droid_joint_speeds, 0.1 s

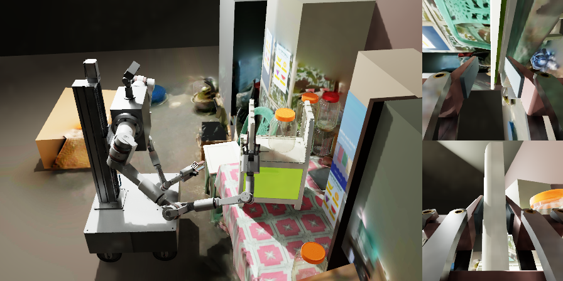R joints 154 -56 -111 -49 -17 -80 107, 691 -338 465, 8 77 63, 99 -11 0, 24. L joints -78 -107 138 -45 106 102 -38, 450 237 -167, 74 67 -1, -1 0 -100, 39. Torso joints 346. Base. Head -7 35. Camera 446 -1847 1467, 3 83 -56, 100 -3 0

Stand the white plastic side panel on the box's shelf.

[0.02, -0.01, 0.01, 0.01, 0.00, -0.01, -0.01, 0.29, 0.00, 0.00, 0.00, 0.00, 0.00, 0.00, 0.00, 0.52, 0.000, 0.000, 0.000, 0.00, 0.00, 0.00]
